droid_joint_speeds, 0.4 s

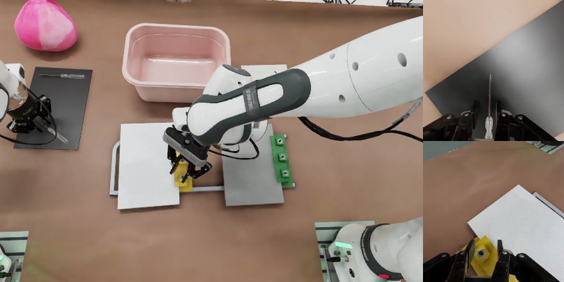R joints 24 27 33 -125 39 145 -120, 222 -3 68, -45 36 -82, 63 78 -1, 36. L joints -30 12 12 -153 -15 166 -58, 399 422 18, 0 0 -100, 80 -60 1, 27. Camera 10 -9 859, 37 -11 -92, -4 -99 10

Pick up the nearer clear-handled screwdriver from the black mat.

[0.81, -0.09, -0.60, 0.05, -1.15, 0.02, 1.26, 0.58, 0.01, 0.01, -0.01, 0.00, 0.00, 0.00, 0.00, 0.68]
